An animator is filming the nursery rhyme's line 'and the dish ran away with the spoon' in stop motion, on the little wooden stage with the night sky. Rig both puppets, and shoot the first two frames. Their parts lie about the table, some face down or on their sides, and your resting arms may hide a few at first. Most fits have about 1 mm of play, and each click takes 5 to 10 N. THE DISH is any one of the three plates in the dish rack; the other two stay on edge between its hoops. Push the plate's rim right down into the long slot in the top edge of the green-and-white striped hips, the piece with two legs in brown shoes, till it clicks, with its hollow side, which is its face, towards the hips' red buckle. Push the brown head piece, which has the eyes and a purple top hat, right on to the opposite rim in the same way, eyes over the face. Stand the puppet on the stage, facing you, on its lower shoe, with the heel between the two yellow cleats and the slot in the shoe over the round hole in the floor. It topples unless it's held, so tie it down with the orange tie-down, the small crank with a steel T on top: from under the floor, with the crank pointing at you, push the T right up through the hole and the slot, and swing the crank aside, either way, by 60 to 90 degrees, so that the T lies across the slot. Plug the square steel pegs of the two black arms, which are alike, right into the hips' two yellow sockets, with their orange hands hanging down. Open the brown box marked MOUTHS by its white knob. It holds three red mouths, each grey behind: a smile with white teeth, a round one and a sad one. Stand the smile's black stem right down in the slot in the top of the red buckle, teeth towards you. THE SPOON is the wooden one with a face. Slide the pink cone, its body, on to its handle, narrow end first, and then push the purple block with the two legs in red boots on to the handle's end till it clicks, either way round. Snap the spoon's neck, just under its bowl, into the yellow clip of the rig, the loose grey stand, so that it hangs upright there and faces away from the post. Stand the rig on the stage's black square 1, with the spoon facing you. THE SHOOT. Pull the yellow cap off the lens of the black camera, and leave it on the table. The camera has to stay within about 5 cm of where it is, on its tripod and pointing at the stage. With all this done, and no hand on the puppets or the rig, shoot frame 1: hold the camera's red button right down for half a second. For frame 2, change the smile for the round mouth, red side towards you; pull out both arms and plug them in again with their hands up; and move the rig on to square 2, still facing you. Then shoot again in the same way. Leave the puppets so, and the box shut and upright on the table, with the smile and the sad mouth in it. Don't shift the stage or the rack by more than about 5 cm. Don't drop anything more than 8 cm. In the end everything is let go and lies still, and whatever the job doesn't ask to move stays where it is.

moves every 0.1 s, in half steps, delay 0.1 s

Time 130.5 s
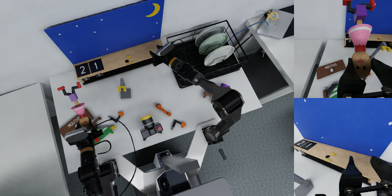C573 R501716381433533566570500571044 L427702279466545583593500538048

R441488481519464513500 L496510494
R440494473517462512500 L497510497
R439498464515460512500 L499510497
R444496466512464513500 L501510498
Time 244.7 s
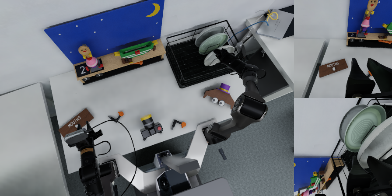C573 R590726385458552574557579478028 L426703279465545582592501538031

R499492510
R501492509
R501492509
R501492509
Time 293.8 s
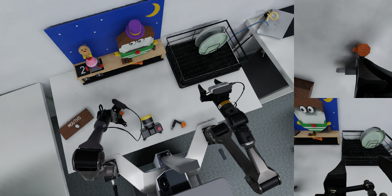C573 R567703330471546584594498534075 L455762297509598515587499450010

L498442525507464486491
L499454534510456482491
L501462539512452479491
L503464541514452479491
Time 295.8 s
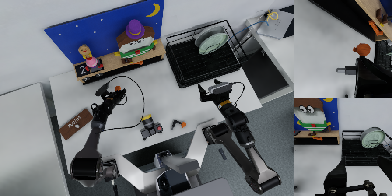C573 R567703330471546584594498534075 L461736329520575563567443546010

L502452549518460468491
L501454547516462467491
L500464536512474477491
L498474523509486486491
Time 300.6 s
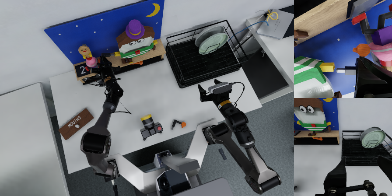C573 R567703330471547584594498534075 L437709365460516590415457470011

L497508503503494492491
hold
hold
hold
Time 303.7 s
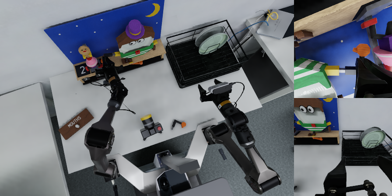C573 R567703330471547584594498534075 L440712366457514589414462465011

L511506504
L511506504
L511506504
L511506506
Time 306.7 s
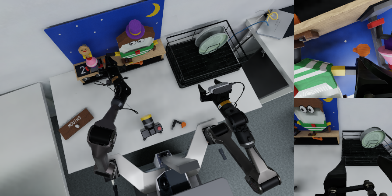C573 R567703330471547584594498534075 L443713367456513589415462464010

R476546471480482485460 L494498498501498498526
R470562460473476476474 L505494474501498498519
R471570456471476473493 L502486446
R475572457470478470500 L496466433499500510500
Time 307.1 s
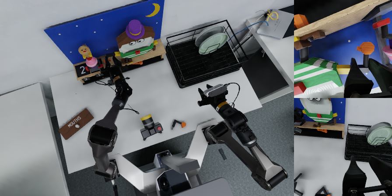C573 R562710324465558573588494547037 L446714366459515590414461467035

R478572459470480470500 L490448433495506521500
R478572459470480470500 L469434444493510532500
R477572458470478470500 L458428456492512540500
R475572455470476470500 L453434460491514544500
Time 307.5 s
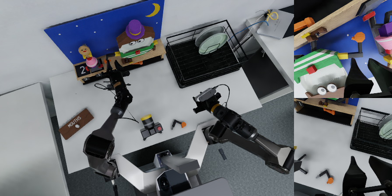C573 R559719318466572560581490558037 L450707359466514593416451476035

R472572452468476470500 L453438460490512547500
R473572450468474470500 L454444456490512547500
R473572450468474470500 L456448455490512547500
R473572450468472472500 L458452451490510547500
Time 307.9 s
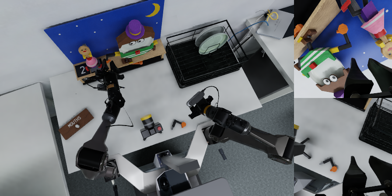C573 R554731310472587541569488571037 L447697353476512596430429491035

R474572448468472472500 L458456449492510548500
R472570448469472472500 L460460446492508548500
R469568449469472474500 L460464446492508548500
R468568451471474475500 L462468444492506548500
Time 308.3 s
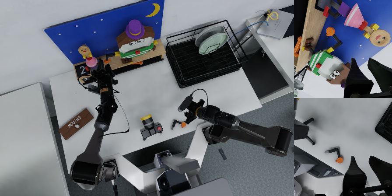C573 R550742303482596522556491583037 L445691347483512598451413502035

R468566451471472475500 L463472443492506548500
R468566451471474475500 L464476441492506548500
R467564450470472477500 L464480441492506548500
R473540467479482486500 L466484439491504550500
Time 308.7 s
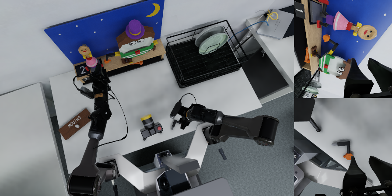C573 R547752296495600506544497590037 L443687340488513598472404510035

R481516483489490496500 L466486439491504550500
R487502495 L467490438491504550500
R490500499 L467492438492502548500
R490500499 L467498438492502548500
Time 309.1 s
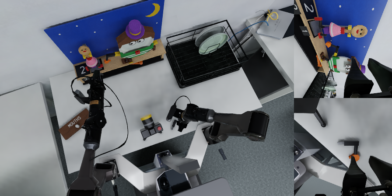C573 R545756293500600499538501593036 L441685330492517598503402517035

R492500499 L467500438492502548500
R492500499 L467502436489502549500
R496500499 L469504436489502549500
L469508436489500549500
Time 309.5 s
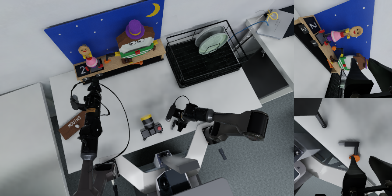C573 R544756293499600499538501593036 L440686323493521597527406522035

L469512436490500547500
L469514436488500547500
L469516436488500547500
L469518436487500549500
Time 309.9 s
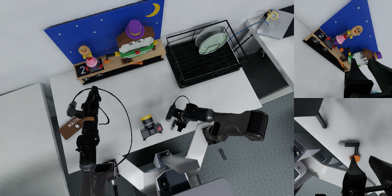C573 R544756293499600499538502593036 L438688313491527596552419527035

L469520436487500549500
L470522434485500548500
L470524434484498545500
L472528435484498545500
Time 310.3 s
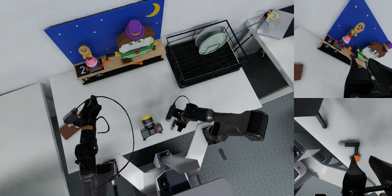C573 R544756293499600499538502593036 L435691304487533594573439532035

L470530434482498545500
L470532434482498545500
L470532434480498544500
L473532438482498540500
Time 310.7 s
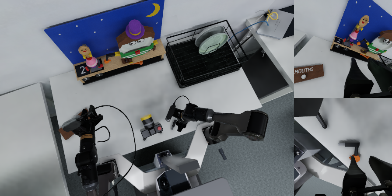C573 R544756293499600499538502593036 L432697293479540589587467535035

L475528445483498536500
L476524453488498530500
L483516471493496519500
L485512476495496513500
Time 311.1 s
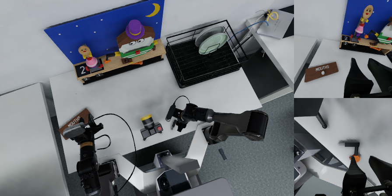C573 R544756293499600499538502593036 L429700286473544586592486536035

L487510476499496510500
L487510476499496510500
L489510477499496510500
L490510480497496508500
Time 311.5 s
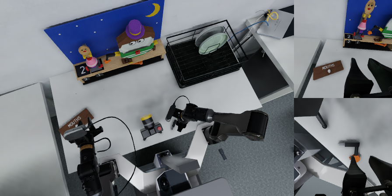C573 R544756293499600499538502593036 L428702282469545584593497536035

L491510482498496506500
L490510481499496508500
L491508484500496506500
L491504488503494503500
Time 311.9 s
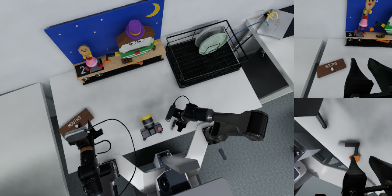C573 R544756293499600499538502593036 L427704280468547582593502536035

L494500494504494499500
L493500495506494500500
L495500496507494498500
L496500499507496498500
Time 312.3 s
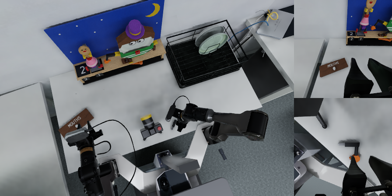C573 R544756293499600499538502593036 L427704279466547581593503536035

L497496501507496498500
L497494501
L497494501
hold
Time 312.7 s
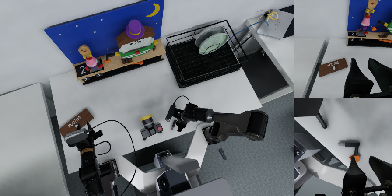C573 R544756293499600499538502593036 L426704279465546582592502538035

hold
hold
hold
hold
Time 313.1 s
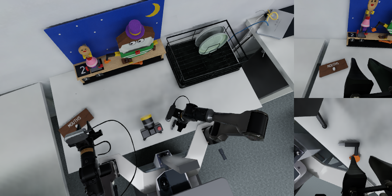C573 R544756293499600499538502593036 L426704279465545582592501538035

hold
hold
R497520501
R497536501
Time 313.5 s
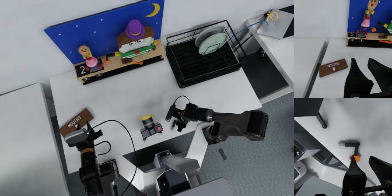C573 R544756293499600499538502593036 L426704279465545582592502538035

R498540499
R503540499
R505536498
R505532498
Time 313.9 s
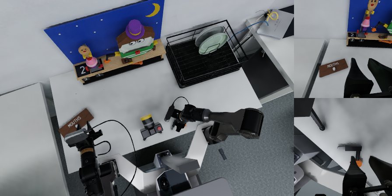C573 R543762293498600499538502593036 L426704279465545582592502538035

R505528498
R505522498
R505520498
R508520496
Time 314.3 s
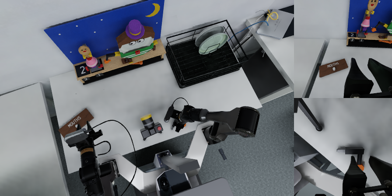C573 R543766293498600499538502593036 L426704279465545582592502538035

R508522496
R508520496
R508514496
R508508496
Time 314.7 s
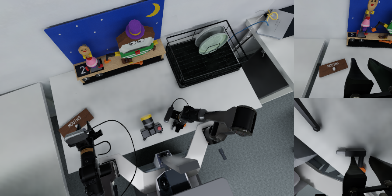C573 R543768293498600499538502593036 L426704279465545582592502538035

R508506496
R508504496
R508504496
R508504496
R505504498
R503502499
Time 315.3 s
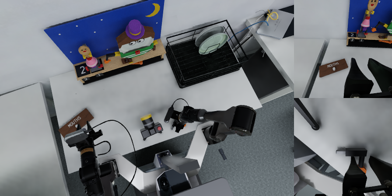C573 R543768293499600499538502593036 L426704279465545582592502538035

hold
hold
R503502499500502500464
R503500499500502500464
R500500500500502500478
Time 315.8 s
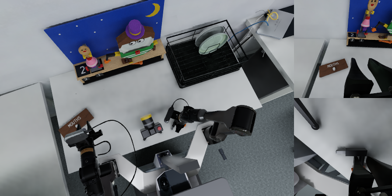C573 R543768293499600499538502593011 L426704279465545582592502538035

R500500500500500500491
R500500500500500500490
R503500499500500500491
R500500500
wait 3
R499472502
R497444503
R487424525507504511490
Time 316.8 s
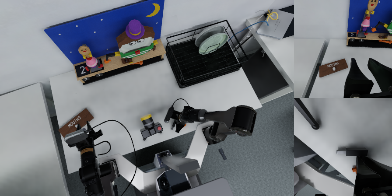C573 R544767293499600499538502593011 L426704279465545582592502538035

R474416550512508519491
R467426571518512527490
R465436583523512531490
R468446580524508529490
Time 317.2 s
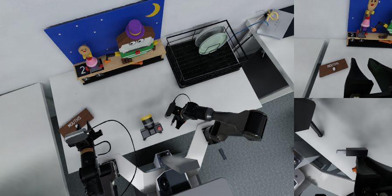C573 R541757298491600503543501590011 L426704279465545582592502538035

R465446583525506532491
R461440588529506533490
R461440582527506533490
R459430592532510537490
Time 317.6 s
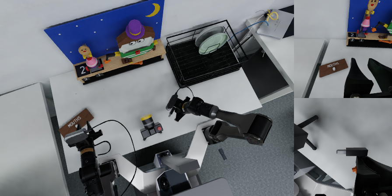C573 R537751310476596516547497588011 L426704279465545582592502538035

R457420604535510540490
R457408616540512542490
R458400621544512543490
R465396623547514540491
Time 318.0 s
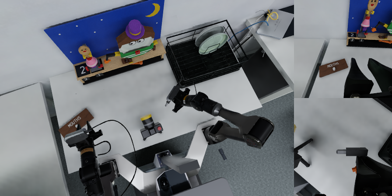C573 R532743325461586532554493584011 L426704279465545582592502538035

R471394625548516538490
R480394631549518534490
R488396631550518532490
R496406621546520527490
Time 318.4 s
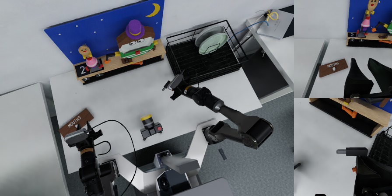C573 R528731344451568554563485576011 L426704279465545582592502538035

R502414611541518521490
R505422599536518517490
R509426596537518515490
R513428596538520513490
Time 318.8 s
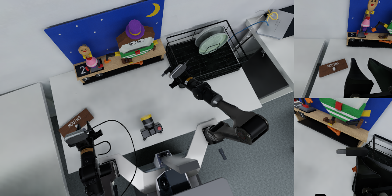C573 R528723359451553569571478567011 L426704279465545582592502538035

R516430594538522513490
R519432598538522511490
R521432598538524511490
R522434595537522509490
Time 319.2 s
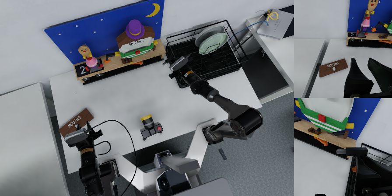C573 R530718370456541580578473557011 L426704279465545582592502538035

R517438597539520509490
R514444598541520510490
R510448592541518510490
R497454582538510511490
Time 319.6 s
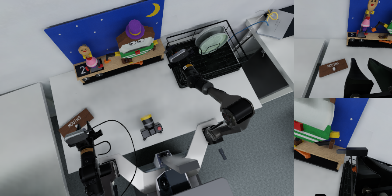C573 R532715385464526590584468543011 L426704279465545582592502538035

R489458568536504513490
R485462556531500513490
R484464545528500512490
R487462538524500510490
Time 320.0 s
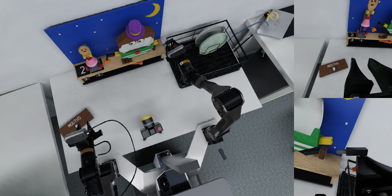C573 R529715395466511593587466536011 L426704279465545582592502538035

R488464528521500507490
R487466519517500506491
R485468512515500505490
R482468509513498507490
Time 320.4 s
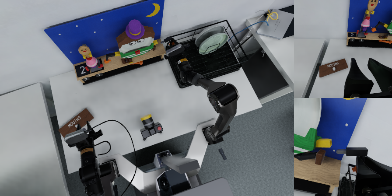C573 R528716398466507594588466534011 L426704279465545582592502538035

R480468508513498507490
R482468509513498507490
R489466507513500507491
R494466506511500506490
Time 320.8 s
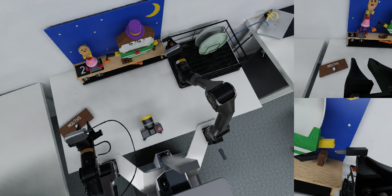C573 R525717399465505594587466535011 L426704279465545582592502538035

R498464506511500506490
R498464506509500505490
R498464506509500505491
R498464506509500505491
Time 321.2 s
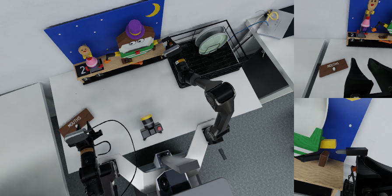C573 R525716399465504594588466534011 L426704279465545582592502538035

R498470506507500505490
R499476502506500502491
R500484500
R500490500
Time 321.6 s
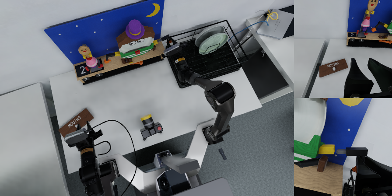C573 R524714399465501594588467534011 L426704279465545582592502538035

R500492500
R500496500
hold
hold
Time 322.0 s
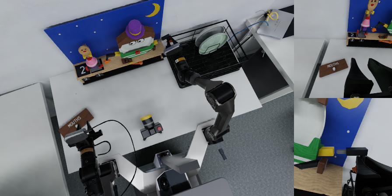C573 R524713399465500594588467533011 L426704279465545582592502538035

hold
R500502500497500501491
R497502501
R496504501
R494506500
R492508497
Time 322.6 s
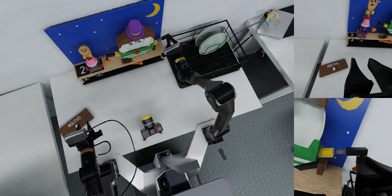C573 R524712400465500594588467533011 L426704279465545582592502538035

R491510497
R491512497
R489512496
R490514499
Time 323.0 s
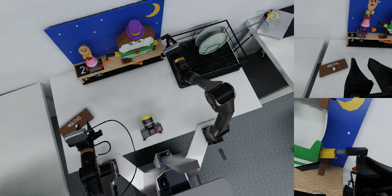C573 R523712399465500594588467533011 L426704279465545582592502538035

R490514499
R494514500
R496516501
R497516501
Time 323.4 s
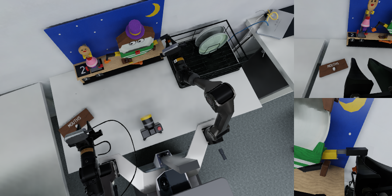C573 R522712399465500594589468533011 L426704279465545582592502538035

R496516501
R496516501
R497516501
R496514501
R496512499
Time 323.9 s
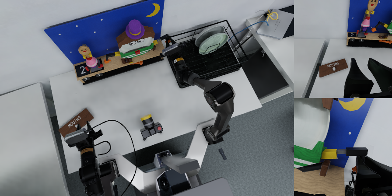C573 R522712399466500594589468532011 L426704279465545582592502538035

R496508499
R496506499
hold
hold
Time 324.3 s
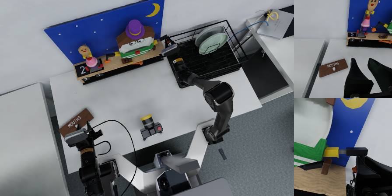C573 R522713399465501594589467533011 L426704279465545582592502538035

hold
R498502499
R492504497
R489504496
R489506496
R491502497
R491502497
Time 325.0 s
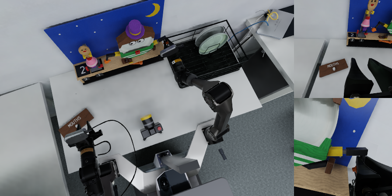C573 R520714398465501594588467534011 L426704279465545582592502538035

R489504496
R489504496
R492502497
R496500499
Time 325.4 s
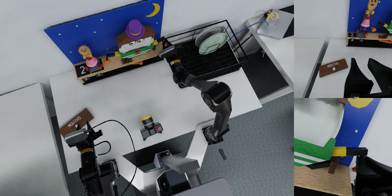C573 R518715397465501594589468533011 L426704279465545582592502538035

R496500501
R496500501
R496500501
R496500499
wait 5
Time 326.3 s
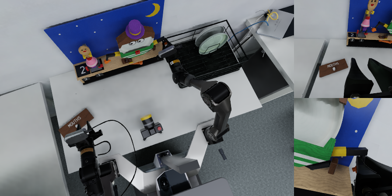C573 R518715397466501594589468533011 L426704279465545582592502538035

hold
R500500500500500500526 L483520513496494499500
R504498501500502500526 L464542525493490495500
R508496503500502500520 L452554534491486495500
R519496490 L446560532491486495500
